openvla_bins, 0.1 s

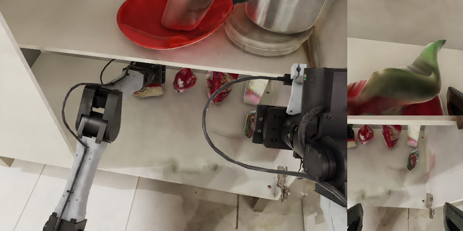R 205 10 526, 8 -17 98, 99 9 -7, 81. L -95 -170 1122, 3 -20 98, 100 3 -2, 84. Camera 1031, 0 -59 -81

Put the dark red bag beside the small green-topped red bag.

128 128 128 128 128 128 213 128 129 130 129 128 128 114
